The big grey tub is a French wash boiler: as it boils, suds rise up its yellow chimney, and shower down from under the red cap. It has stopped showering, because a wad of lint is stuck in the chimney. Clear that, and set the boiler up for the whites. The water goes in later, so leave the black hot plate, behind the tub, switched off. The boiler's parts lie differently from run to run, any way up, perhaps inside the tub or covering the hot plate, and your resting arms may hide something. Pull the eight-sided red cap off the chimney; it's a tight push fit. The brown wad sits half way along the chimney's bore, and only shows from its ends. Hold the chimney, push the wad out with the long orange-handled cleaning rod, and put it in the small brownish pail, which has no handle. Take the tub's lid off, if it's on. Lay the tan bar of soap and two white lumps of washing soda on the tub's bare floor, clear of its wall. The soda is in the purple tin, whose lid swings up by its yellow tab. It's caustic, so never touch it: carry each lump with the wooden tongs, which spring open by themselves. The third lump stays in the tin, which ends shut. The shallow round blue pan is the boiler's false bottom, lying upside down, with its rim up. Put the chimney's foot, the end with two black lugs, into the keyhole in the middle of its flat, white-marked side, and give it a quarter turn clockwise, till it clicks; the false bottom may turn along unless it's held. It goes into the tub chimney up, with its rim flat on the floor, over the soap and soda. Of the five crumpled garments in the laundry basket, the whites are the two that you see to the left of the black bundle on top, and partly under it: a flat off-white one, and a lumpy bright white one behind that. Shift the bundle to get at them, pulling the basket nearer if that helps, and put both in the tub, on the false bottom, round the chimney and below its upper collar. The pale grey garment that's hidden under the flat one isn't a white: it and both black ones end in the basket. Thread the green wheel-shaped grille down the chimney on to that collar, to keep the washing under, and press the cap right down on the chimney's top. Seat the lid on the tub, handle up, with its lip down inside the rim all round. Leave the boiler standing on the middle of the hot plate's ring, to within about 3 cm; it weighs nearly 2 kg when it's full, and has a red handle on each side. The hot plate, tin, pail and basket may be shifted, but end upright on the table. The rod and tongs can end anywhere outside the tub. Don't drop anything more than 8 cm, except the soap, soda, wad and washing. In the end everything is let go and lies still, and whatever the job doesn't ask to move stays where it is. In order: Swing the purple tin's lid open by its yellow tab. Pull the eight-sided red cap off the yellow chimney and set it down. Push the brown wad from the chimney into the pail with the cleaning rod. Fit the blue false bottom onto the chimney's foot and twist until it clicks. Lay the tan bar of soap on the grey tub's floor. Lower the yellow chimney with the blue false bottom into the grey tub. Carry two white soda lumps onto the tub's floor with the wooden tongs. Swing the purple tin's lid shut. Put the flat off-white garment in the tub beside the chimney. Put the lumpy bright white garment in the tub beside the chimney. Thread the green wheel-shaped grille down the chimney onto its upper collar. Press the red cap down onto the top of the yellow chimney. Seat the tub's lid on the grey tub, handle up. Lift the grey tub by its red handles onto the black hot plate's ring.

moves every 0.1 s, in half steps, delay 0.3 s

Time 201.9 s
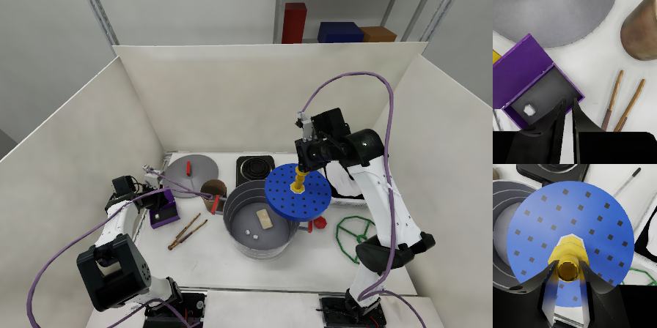C549 R541630362475575561592499539022 L408684362527567569595492470005

R431506475500474500490 L460478534486468507500
R432508467498472498490 L460484532484466507500
R418506460500466498490 L452478542484460509500
R432506467500472500490 L460482536488468509500
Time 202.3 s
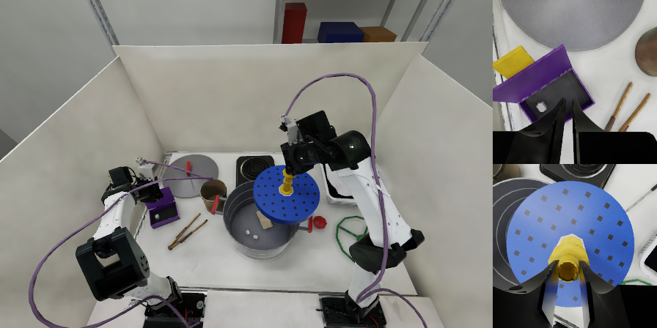C549 R530630359467575558586499550022 L402680367517570569598491485005

R432508465500472500490 L458486532488464509500
R434506463500474500490 L454488532487462511500
R432506463500474500490 L452488538487460511500
R434512465500474500490 L448492543487456513500
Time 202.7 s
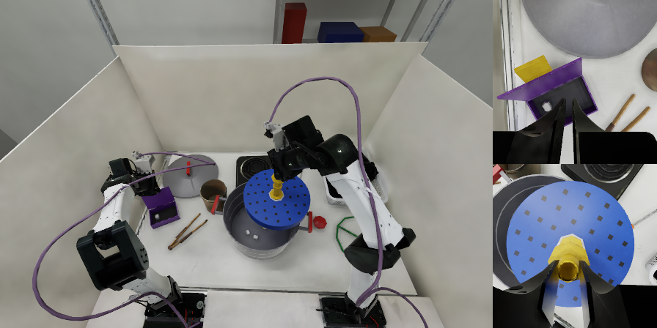C549 R520631354460575553579499561022 L398678372508574567600491499005

R447516475500480500490 L448498539487456511500
R461514482502484502490 L450500533487458513500
R471516489502488502490 L453504526489460513500
R482508491504492504490 L459504522491466512500
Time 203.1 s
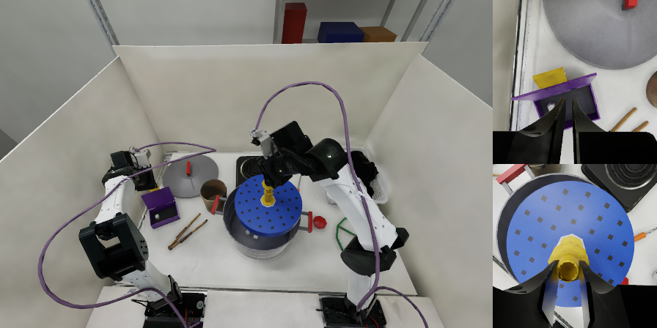C549 R511632348455576547572499570022 L394677377497577563599492515005

R490490491508494508490 L465502520493470512500
R491478488510494509490 L465500522495474512500
R491470488511494511490 L469498520497478512500
R491474488510494509490 L475494515497484512500
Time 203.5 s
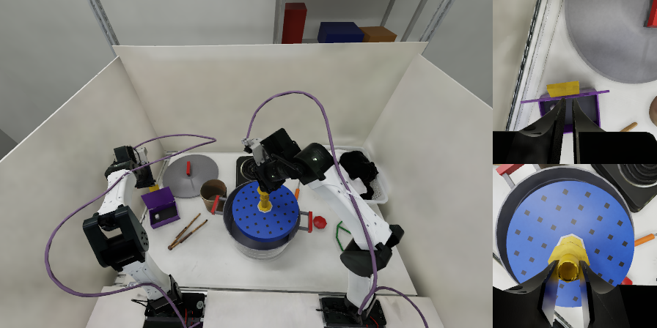C549 R508639348456579543569499572022 L390678380487580558596494529005

R493484490508494510490 L481492513499488510500
R495488488506494508490 L483490513499492510500
R495484488506494508490 L485490513499494510500
R493474490508494508490 L485490513499494510500
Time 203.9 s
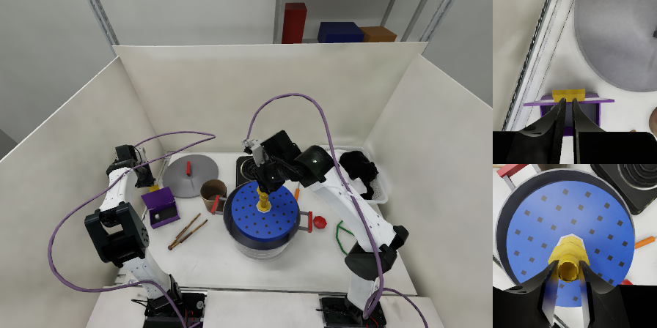C549 R507640348455578544569499572022 L387680381482581555593496537005

R493470490508494510490 L487492511499494510500
R495470488508494508490 L490498505498496506500
R495472486506494508490 L494500500
R497474488506496506490 L496500498
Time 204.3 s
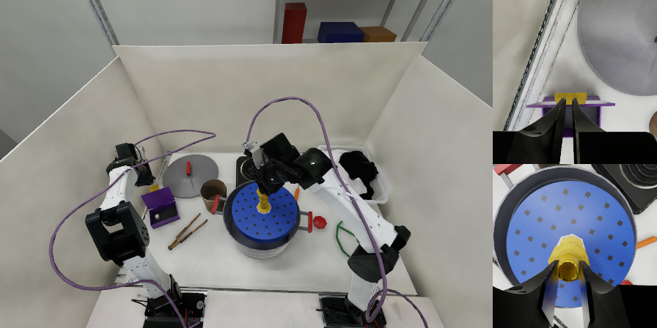C549 R507642348455578544569499573022 L386679383479581555592498539005

R495482490504496506490
R496496496
R496506502
R496510504
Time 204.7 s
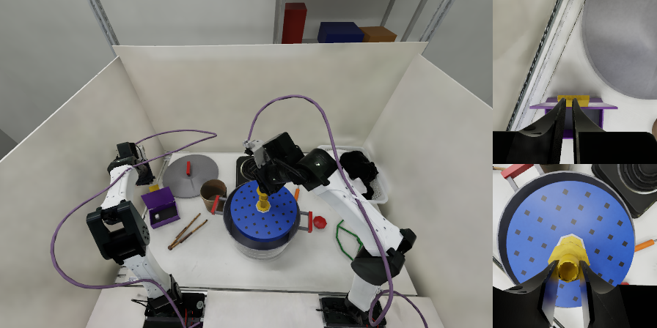C549 R507638347453575545568498574022 L385679383476581553592500540005

R498506504
R498506504
R498506504
R498506504
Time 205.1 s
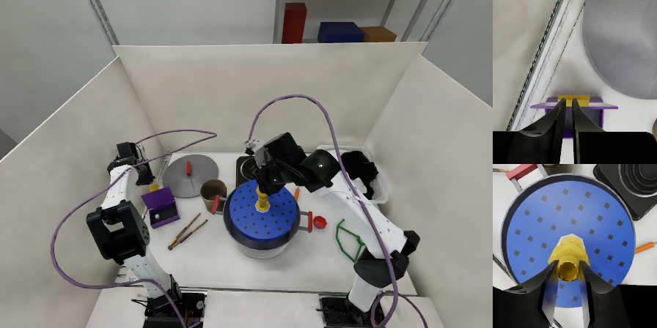C549 R507638346451574546567498574022 L385679383476581553592500540005

R498506504
R498506504
R498506502
R496518502 L502522500
R496530500 L504542500
R494540498 L504560500
R498534494 L506578496
R499514490504500504490 L508572494
R499500490508502508490 L511566489
R500498492510502509490 L517540477
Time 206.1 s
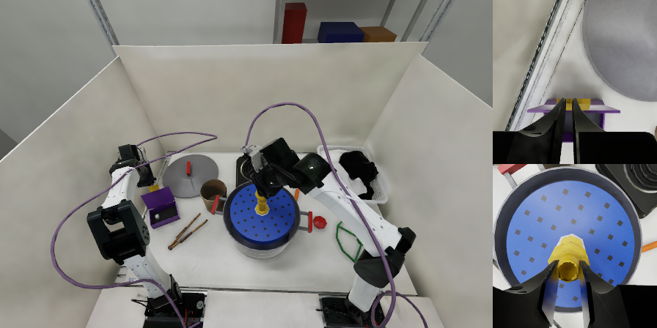C549 R506646347454578543567499574022 L385683383476581554592500540005

R502504494508502510490 L522516465
R502512496506502508490 L533508440
R502516496506502508490 L538504426492502496500
R502520498506502508490 L542510418492502496500
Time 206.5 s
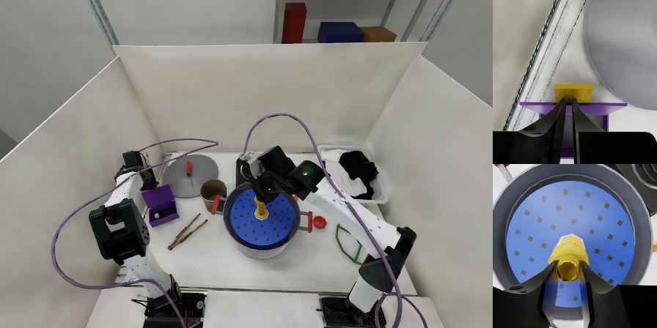C549 R505652346454578542566499575022 L385688383475579556591500540005

R504522498506502508490 L546514412490502497500
R504522498508502508490 L546522412492502496500
R502524500508502508490 L542518418
R500526500508502508490 L534520430
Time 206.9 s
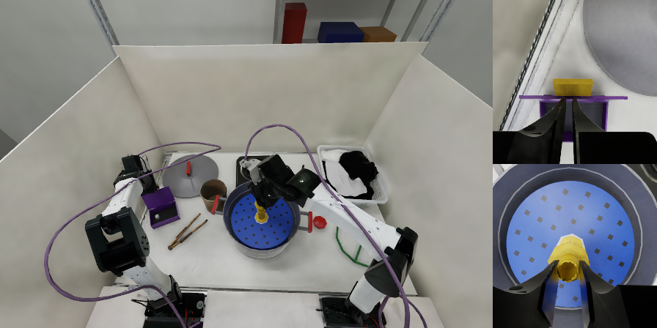C549 R506660346454578542566499575022 L389687375475579556591500540005

R500526502508504508490 L527524445
R498524502508504508490 L520524463
R498518502508502508490 L517522475
R500502502506502508490 L511514485
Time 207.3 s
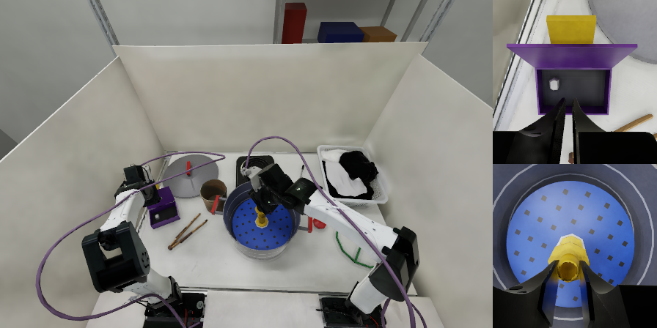C549 R506669345454578542566499575022 L394690363477582553592500540005

R500494500506502508490 L510506492
R502492500506502508490 L506502496
R502490500506502506490 L508502494
R504492498506502506490 L508502494
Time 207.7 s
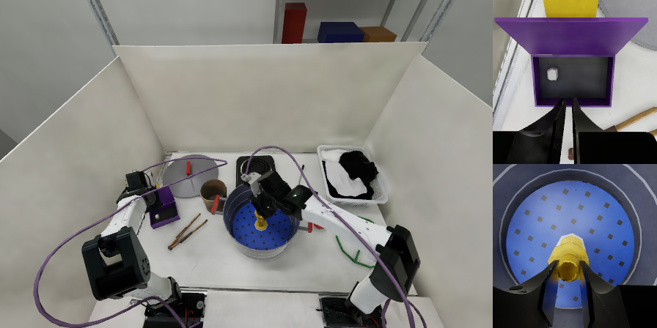C549 R506676345454578542566499575022 L396693360477582552592500540005

R504490498504504506490 L508504492
R504494498504504504490 L506502494
R506496496
R508500496
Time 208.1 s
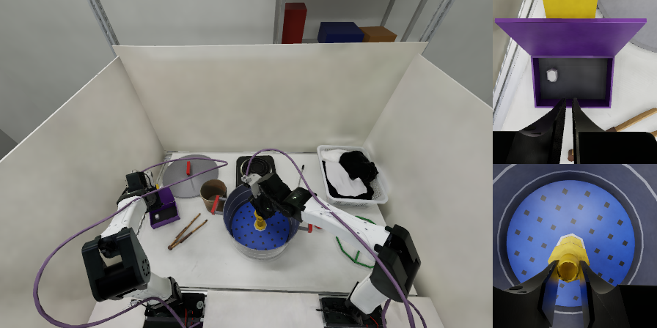C549 R505678346453577543566499575022 L396693360477581553592500540005

R508502494
R508502492
R508502494
R508500494
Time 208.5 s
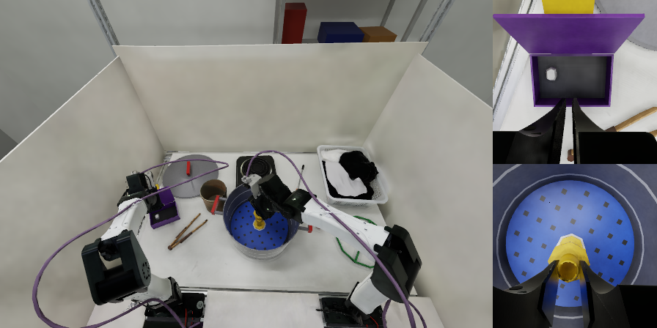C549 R505679346451575544566499575022 L396693359477581554592500540005

R508500494
R508502494
R508502494
R508500494
R506502496
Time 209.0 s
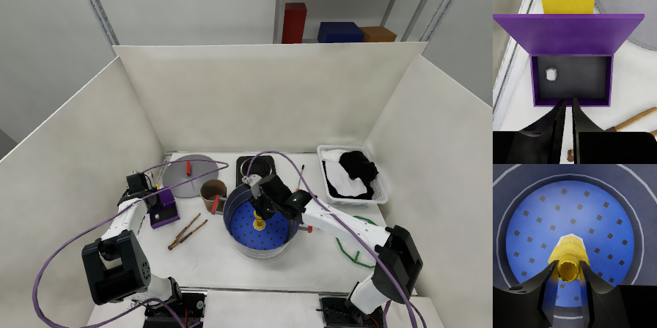C549 R505679346451575545566499575022 L396693359477581555592500540005

R506502496
R506502496
R506502496
R506502496
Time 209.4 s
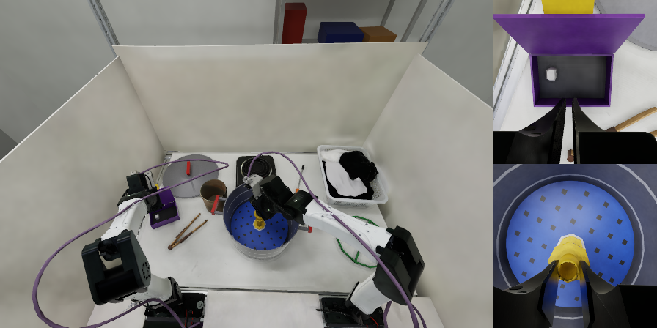C549 R505679346451574545566499575022 L396693359477581555592500540005

R504502496
R504502496
R504502496
R504502496
R504502496
R504502496
R504502498
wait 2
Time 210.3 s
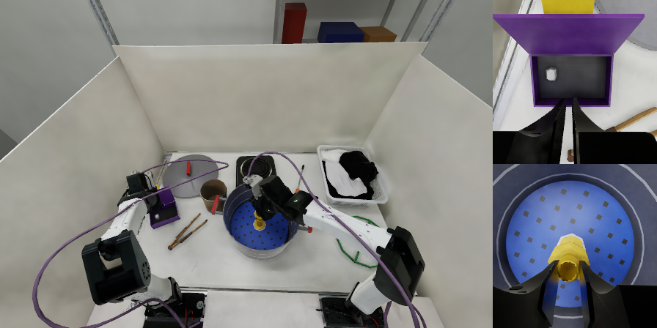C549 R506679346451575545567499574022 L396693359477581555592500540005

hold
R500502500500498500521 L500470500
R500502500500498500520 L500440500
R500502500500498500519 L500440502
L495416528502500502500
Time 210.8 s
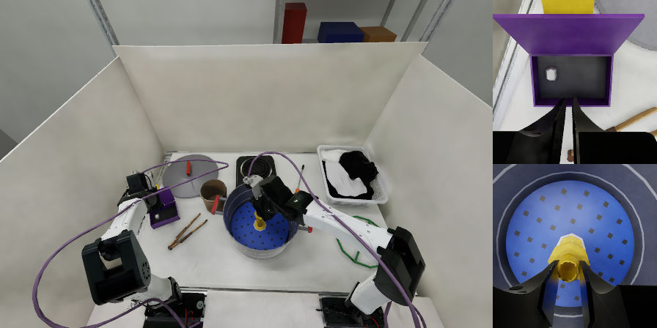C549 R506679345452575545567499574022 L397693359477581554592500540005

R500508500 L492412542500500500500
R500508500 L492416548
R500508500 L489446563492498496500
R500508500 L491482565484498495500
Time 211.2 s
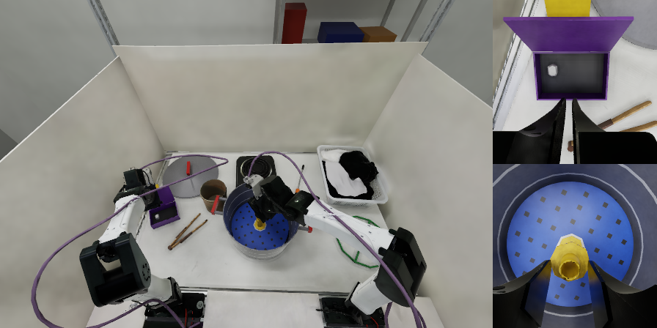C549 R506678345451574546567499574041 L397686360477581554592500539005

R502508500 L491500569480498493500
R504484498 L492510575480498493500
R508458496 L494510576482498495500
R506454496 L495506554488496497500
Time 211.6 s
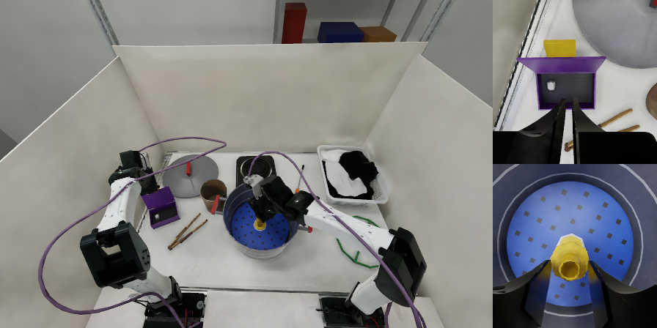C549 R506678345451575546567498574041 L396676371479582554592499538005

R506424496 L497512550488496497500
R508406494 L498518546486496497500
R525408517502508502523 L495522550490496499500
R538418542500514500523 L498536542490498499500
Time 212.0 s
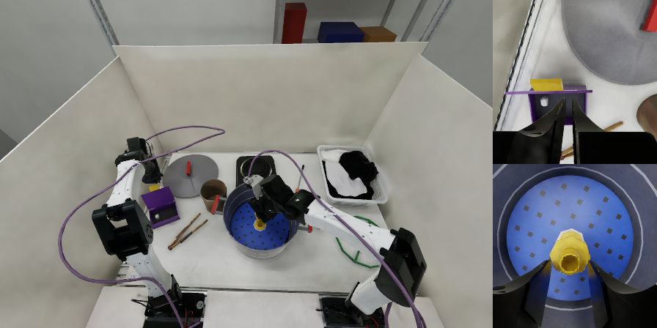C549 R507677344453576544567498574041 L395678383481586548593499538005

R542446546498514498517 L501536518490498499500
R553476557494518494500 L495528512494498500500
R551504559490518493500 L493522510
R551516567488518491500 L491524510
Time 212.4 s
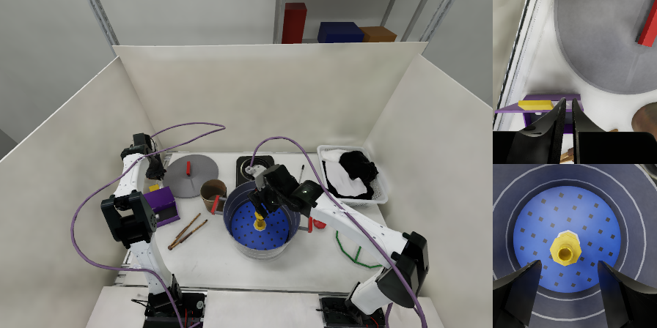C549 R509664347453574547569498572064 L396682390483588544592499538005

R537512550492514494500 L491522510
R539504550494512496500 L492532506
R543500552494514496500 L492534506
R551500565494516496500 L492542506
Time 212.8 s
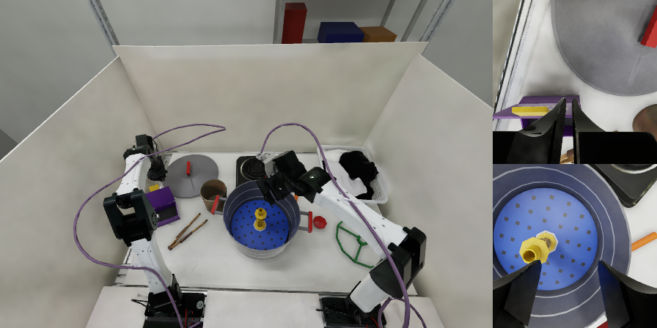C549 R518663357460577550577498564064 L396685390483589542592499538005

R541504554494514496500 L492530508
R546510548492514496500 L492528508
R548508546492514496500 L492528508
R557504557494516496500 L494536504
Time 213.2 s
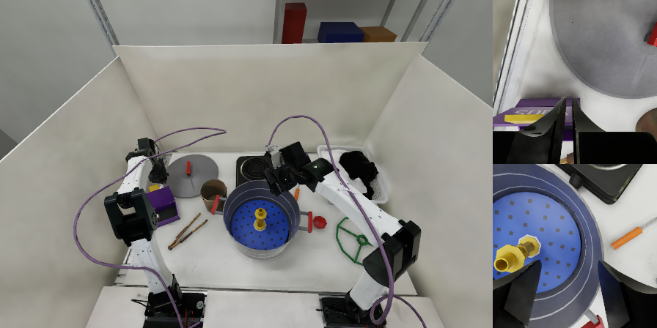C549 R525663365465578552582498558064 L396689390484590541592499538005

R546504546494512498500 L492524504
R554510543494514498500 L496512500
R556510541492514498500 L498502494
R565508549492516498500 L501500486
